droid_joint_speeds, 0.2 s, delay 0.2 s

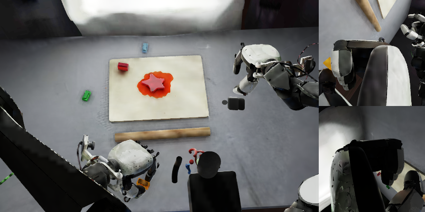R joints -39 -52 48 71 36 -104, 434 -172 90, 9 74 -67, -99 14 1, 44, tips 43 107 70, 44 38 76, 27 74 5, 42 71 -8, 54 69 -23. L joints 85 -48 23 -4 -60 77, 146 114 65, -26 -24 -94, 82 -57 -8, 14, tips 4 -86 78, 2 -44 79, 20 -69 19, 39 -66 14, 58 -65 9. Camera -102 93 1013, 45 -3 -89, -7 -100 0

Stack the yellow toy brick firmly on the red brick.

[0.00, 0.00, 0.00, 0.00, 0.00, 0.00, 0.48, 0.000, 0.000, 0.000, 0.000, 0.000, 0.000, 0.000, 0.000, 0.000, 0.000, 0.000, 0.000, 0.000, 0.000, 0.000, -0.48, 0.08, 0.30, 0.03, 0.47, -0.44, 1.00, 0.000, 0.000, 0.000, 0.000, 0.000, 0.000, 0.000, 0.000, 0.000, 0.000, 0.000, 0.000, 0.000, 0.000, 0.000]
